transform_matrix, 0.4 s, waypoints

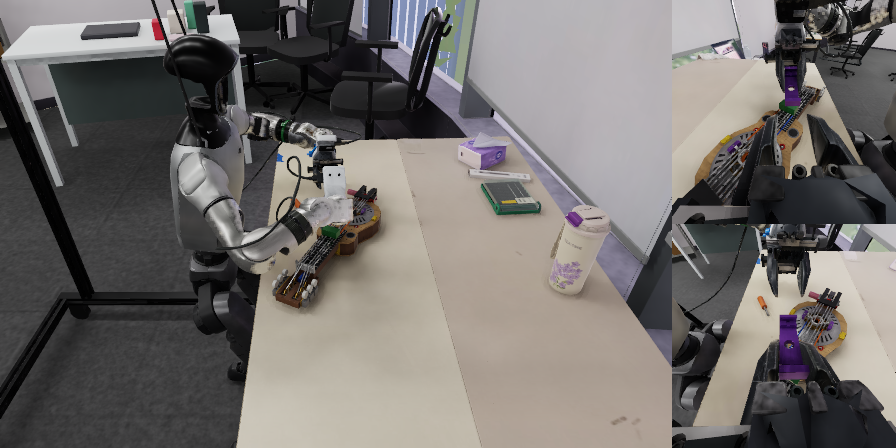R 257 -21 130, -10 85 -52, 99 9 -4, 22. L 252 64 137, 8 -97 -22, -99 -9 4, 33. Camera 257 -963 768, 1 81 -59, 100 -2 0
right matrix: -0.013 0.995 -0.103 0.257 0.523 0.095 0.847 -0.021 0.852 -0.043 -0.522 0.130; gripper: 0.022
left matrix: 0.061 -0.995 0.083 0.252 -0.220 -0.094 -0.971 0.064 0.974 0.041 -0.225 0.137; gripper: 0.033

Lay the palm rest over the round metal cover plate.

right matrix: 0.315 0.941 -0.122 0.272 0.337 0.010 0.942 -0.019 0.887 -0.338 -0.314 0.167; gripper: 0.007
left matrix: 0.311 -0.940 0.142 0.261 0.078 -0.123 -0.989 0.057 0.947 0.319 0.034 0.160
